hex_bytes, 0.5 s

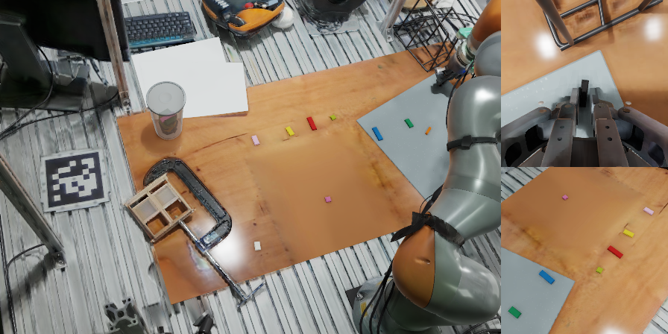R 786 1323 1031, -3 98 17, 98 0 18, 15. Camera 1345, 9 89 45, 99 -10 0

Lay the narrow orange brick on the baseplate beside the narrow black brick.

8018027117F480B7FFA7C
